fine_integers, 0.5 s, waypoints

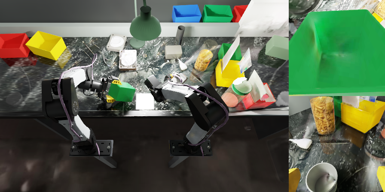R 310 -215 119, 61 -72 -33, -77 -64 -1, 94. L 268 125 114, 2 -89 -47, 67 -34 66, 80. Camera -181 -16 890, 48 0 -88, 0 -100 0
31015,-21484,11894,20177,-9493,14329,9370,26826,12514,11390,19405,7592,-4370,8047

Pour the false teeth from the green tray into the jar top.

31015,-21489,11905,20168,-9500,14345,9396,27931,13932,13440,20966,5440,-898,3920
